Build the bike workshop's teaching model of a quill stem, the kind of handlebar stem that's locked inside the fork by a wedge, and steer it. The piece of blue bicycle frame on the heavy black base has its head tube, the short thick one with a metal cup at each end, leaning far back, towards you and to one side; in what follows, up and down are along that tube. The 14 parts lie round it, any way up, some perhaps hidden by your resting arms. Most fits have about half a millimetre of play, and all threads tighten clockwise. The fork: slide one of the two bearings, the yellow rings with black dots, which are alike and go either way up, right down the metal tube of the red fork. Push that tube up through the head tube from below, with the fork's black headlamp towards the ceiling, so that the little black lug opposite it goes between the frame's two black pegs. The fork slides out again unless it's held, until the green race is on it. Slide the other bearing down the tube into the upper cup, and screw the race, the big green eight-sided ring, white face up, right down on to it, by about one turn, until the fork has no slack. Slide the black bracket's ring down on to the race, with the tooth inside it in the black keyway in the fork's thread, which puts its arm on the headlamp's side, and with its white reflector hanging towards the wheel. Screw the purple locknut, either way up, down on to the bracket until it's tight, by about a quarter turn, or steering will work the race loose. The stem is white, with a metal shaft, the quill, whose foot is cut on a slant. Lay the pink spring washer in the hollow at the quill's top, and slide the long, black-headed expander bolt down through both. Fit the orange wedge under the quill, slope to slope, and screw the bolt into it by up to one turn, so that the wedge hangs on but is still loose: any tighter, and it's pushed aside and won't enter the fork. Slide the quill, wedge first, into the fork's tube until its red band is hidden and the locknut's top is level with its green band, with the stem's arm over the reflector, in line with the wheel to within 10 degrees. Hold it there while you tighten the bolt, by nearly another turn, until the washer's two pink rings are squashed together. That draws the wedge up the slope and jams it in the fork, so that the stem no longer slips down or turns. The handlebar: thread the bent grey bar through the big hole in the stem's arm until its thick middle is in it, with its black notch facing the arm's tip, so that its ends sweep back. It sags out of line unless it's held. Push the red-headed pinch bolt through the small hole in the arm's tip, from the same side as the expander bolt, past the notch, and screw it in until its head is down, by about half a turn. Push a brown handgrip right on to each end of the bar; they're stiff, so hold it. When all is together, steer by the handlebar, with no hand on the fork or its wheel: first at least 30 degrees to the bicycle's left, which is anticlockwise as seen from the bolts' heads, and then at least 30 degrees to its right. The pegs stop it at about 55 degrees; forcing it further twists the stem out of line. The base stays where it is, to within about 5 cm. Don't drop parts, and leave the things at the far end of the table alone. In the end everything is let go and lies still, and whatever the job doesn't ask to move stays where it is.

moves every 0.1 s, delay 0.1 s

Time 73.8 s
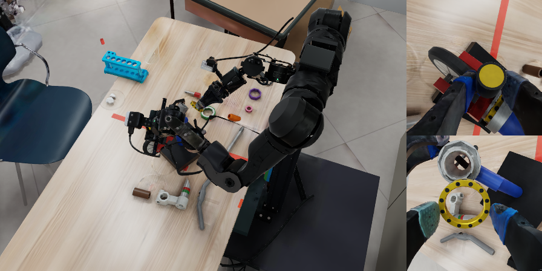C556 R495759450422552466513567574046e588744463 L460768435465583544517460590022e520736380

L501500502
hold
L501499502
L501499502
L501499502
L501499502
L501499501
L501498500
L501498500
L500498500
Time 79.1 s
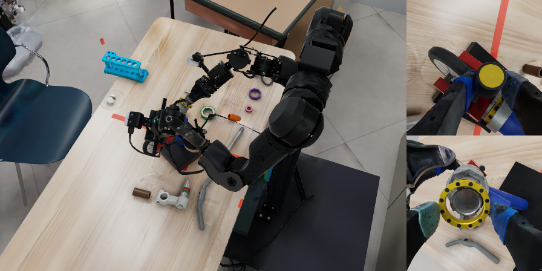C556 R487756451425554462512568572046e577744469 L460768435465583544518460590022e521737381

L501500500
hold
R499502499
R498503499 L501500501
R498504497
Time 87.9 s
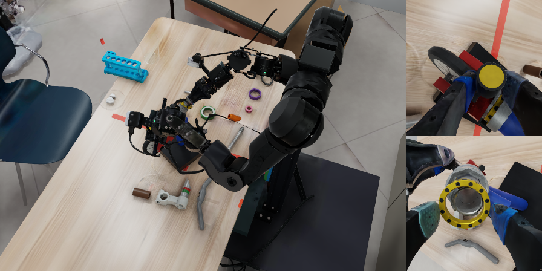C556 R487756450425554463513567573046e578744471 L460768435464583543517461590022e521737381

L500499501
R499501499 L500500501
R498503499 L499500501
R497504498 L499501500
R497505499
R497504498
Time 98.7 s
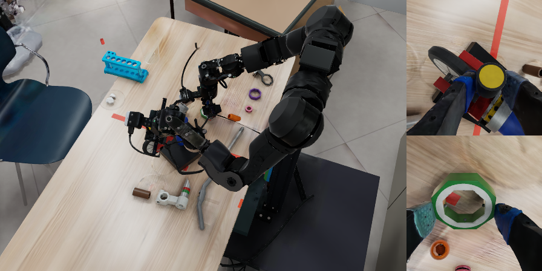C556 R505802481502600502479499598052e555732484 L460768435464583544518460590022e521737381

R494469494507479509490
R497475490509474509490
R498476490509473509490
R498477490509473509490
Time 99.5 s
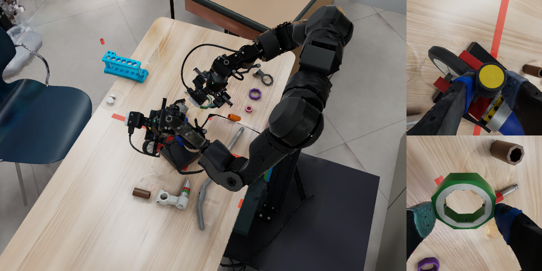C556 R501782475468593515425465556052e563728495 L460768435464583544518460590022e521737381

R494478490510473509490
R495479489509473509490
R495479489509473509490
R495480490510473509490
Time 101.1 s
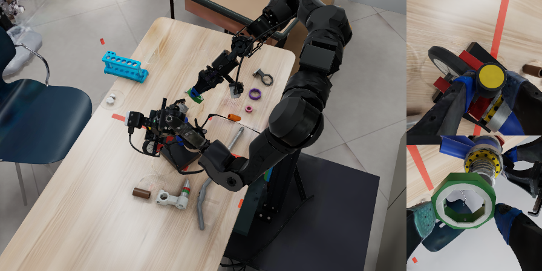C556 R492752457433564462485439422052e567708510 L460768435464583544518460590022e521737381

R496491498509475508490e501502500
R490500495505483506490
R485510491503490503490
R490508492501495501490
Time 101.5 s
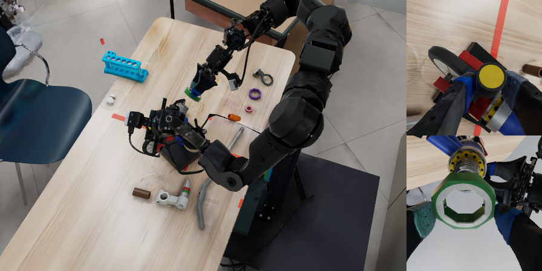C556 R488751454439562450513446417052e566708509 L460768435464583544518460590022e521737381

R498504498e498508496
R499502502e502506498
hold
hold
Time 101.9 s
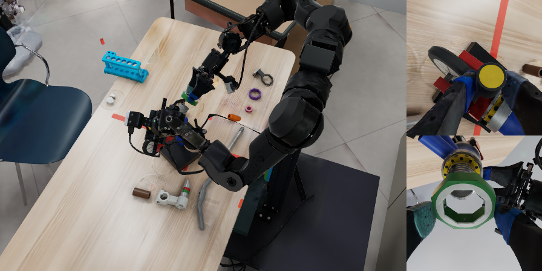C556 R488752453440562449515446417052e564710508 L460768435465583544518460590022e521737381

hold
L500500500
hold
L500501500500499499490
L500501500501498498490
L500501500501498498490
L500500500501499498490
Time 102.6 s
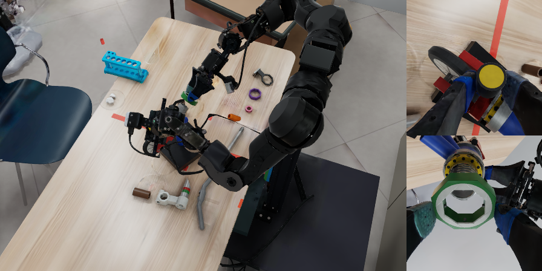C556 R487752453440562450514446417052e564710508 L460768435465583544517459590022e521737381

hold
hold
L500498501
L501498501499500501490
L501498502
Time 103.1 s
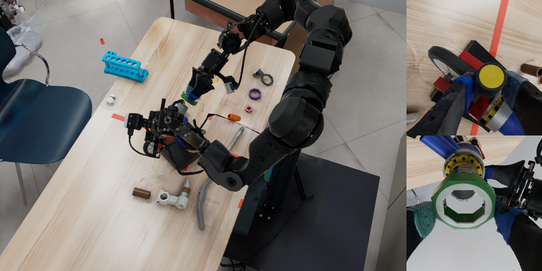C556 R487752453440562450514446417052e564710508 L460768435466583544515459590022e521737381

L501498502
L501498502
L501498502e503502505
L501498502e503502505
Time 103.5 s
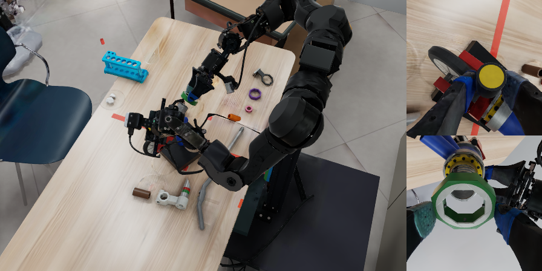C556 R487752453440562450514446417052e564710508 L460768435465583543515460590022e521737381

L501499502
L500499502
hold
L500500501
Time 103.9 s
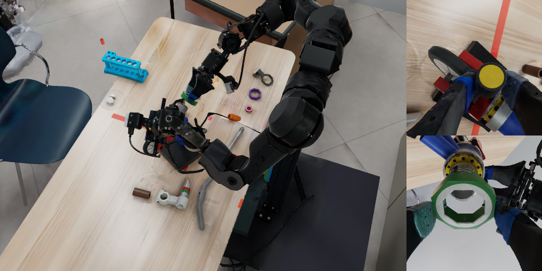C556 R487752453440562450514446417052e564710508 L460768435465583543515460590022e522738382

hold
L499500500
L499501500
hold
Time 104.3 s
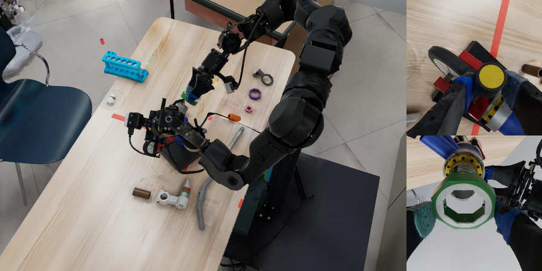C556 R487752453440562450514446417052e564710508 L460768435465583544516459590022e522738382

hold
L499501499
L499502499500498498490
L499502499500498497490
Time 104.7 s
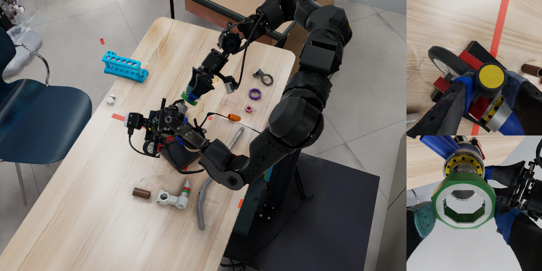C556 R487752453440562450514446417052e564710508 L460769435466583544515459590022e522738383

L499502499501498497490
hold
hold
hold
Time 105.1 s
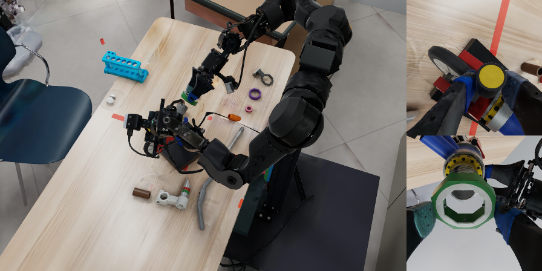C556 R487752453440562450514446417052e564710508 L460769435468584544514458590022e521738383

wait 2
L500500499
hold
L501500500
hold
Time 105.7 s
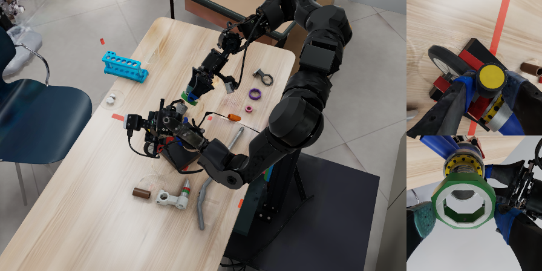C556 R487752453440562450514446417052e564710508 L460769435468584544513458590022e521738383

hold
R498502500
R496504500
R497504500
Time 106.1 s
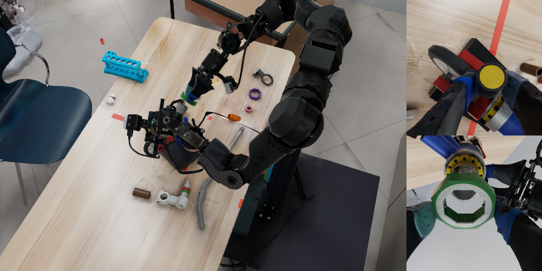C556 R487753453440562450514446417052e563711508 L460769435468584544512458590022e521738383

R497504498e500510495
R496504497e499512494
R497503496
R499501499 L500500500
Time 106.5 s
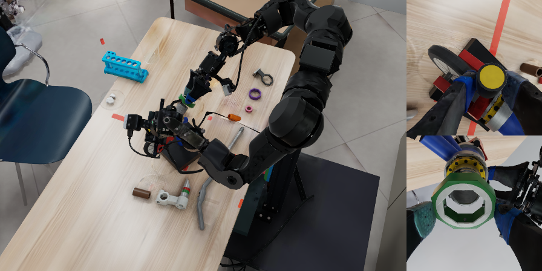C556 R485754452440562449514446417052e563713506 L460769435468584544512458590022e521738383

hold
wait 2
R498502499 L499500499
R496503498 L499500499
R496504497
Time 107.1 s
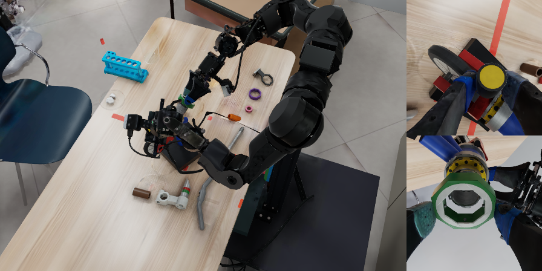C556 R485755452440562450514446417052e562714506 L460769435468584544512458590022e521738383

R497504497
R497505497
R497505496
R496505497
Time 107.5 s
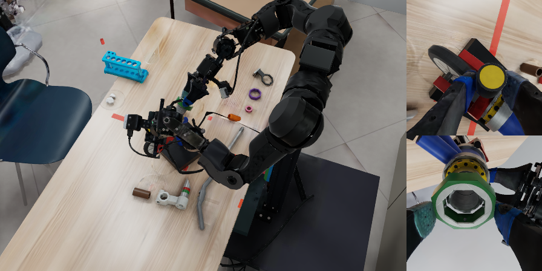C556 R483756451440562450514446417052e560715505 L460769435468584544513457590022e521738383

R496505497
R496505497
R496505497
R500500500
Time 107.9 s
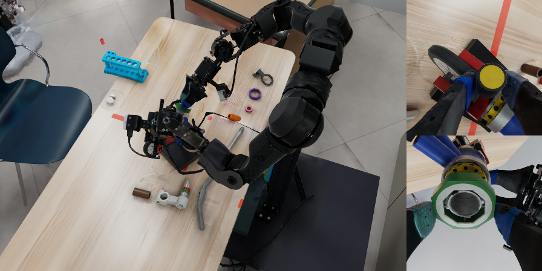C556 R482758450441562449514446417052e559716504 L460769434467584543512458590022e521738383

R500500500 L500499502
L500499502
hold
hold
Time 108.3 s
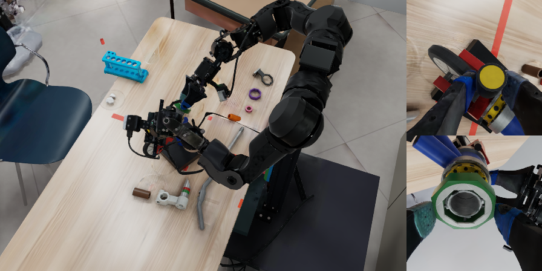C556 R482758450440562449514446417052e559716503 L460769434467584544512458590022e521738383

R500500500493507494490 L500500501
R500500500487515488490
R500501500482520484490 L499501500
R500501499480522483490
R500501500479523482490
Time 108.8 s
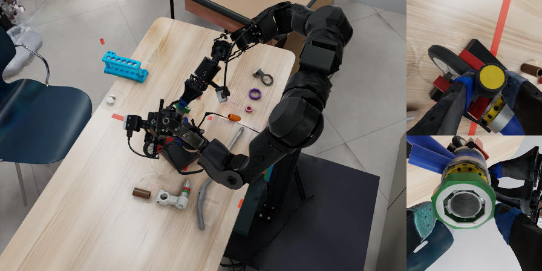C556 R482758450441563450479428433052e560719502 L460769435468584544513457590022e521738383

R500501500479524481490
R500501500479524481490
R500500500479523482490
R501500500479523482490
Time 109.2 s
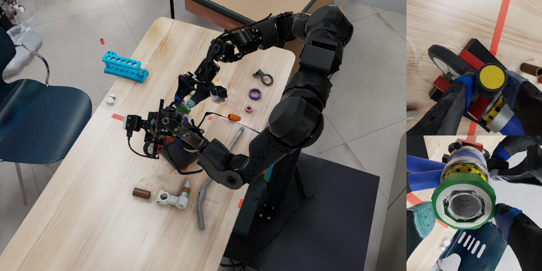C556 R483759451441565452445424465052e562724499 L460769435468584545513457589022e521738383

R500500500478523482490
R501500500479523482490 L500501499
R501499500480523482490 L500500499
R501498500479523482490 L501500499
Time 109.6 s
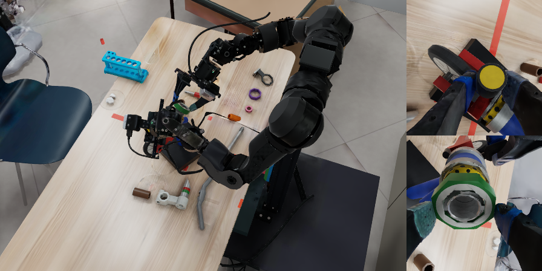C556 R483760450442566453420443517052e563727496 L460769435468584545513457589022e521738383

R501498501479523482490
R500499501488513490490e501501500 L501501499
R500499501496503498490e499495505 L501500499
hold
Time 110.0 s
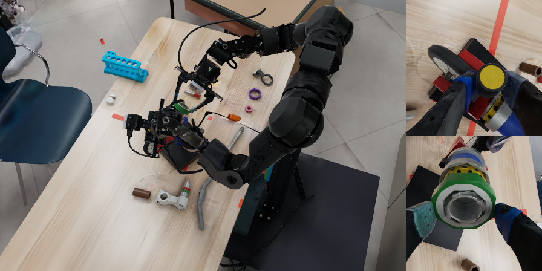C556 R483760450443567452418461543052e564729494 L460769435468584545513457589022e521738383

hold
hold
L501500500
hold
hold
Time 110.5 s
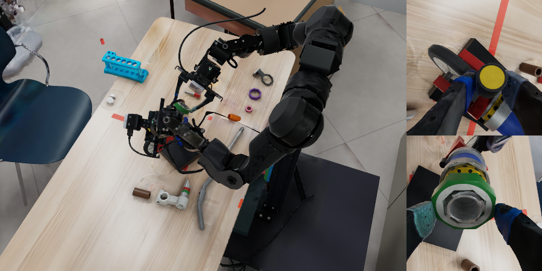C556 R484760450443567452418461543052e563729495 L461769435468584544513457590022e521738383

hold
R499500500494507494490
R498501499487515488490
R498501498480523483490
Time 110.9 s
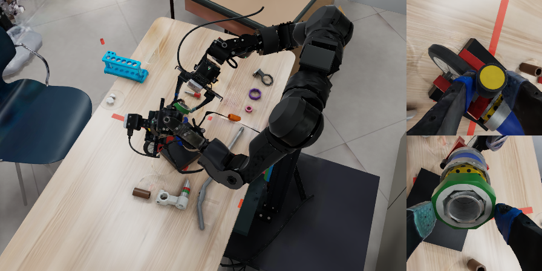C556 R484760450444567451419469550052e563729494 L461769435468584544513457590022e521738383

R499501498475528479490e501506493 L501500500
R499500498474530477490e500507491
R499501498475530477490
R498500498473531477490
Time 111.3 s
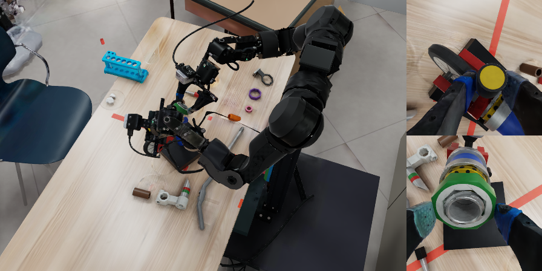C556 R484761449446568450449521584052e564733490 L460769435467584544512458590022e521738383

R498500498473530477490
R498500499473530477490
R498500499473530477490
R498499499474531477490 L500499501
